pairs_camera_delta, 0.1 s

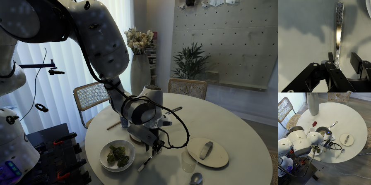R 58 294 677, 1 92 39, -75 -25 62, 34. Camera 590, -2 -92 -39

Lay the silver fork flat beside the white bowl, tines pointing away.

position x=+0 y=+4 z=+2 rotation rx=-0.2 ry=+0.3 rz=+0.0 grip=-1
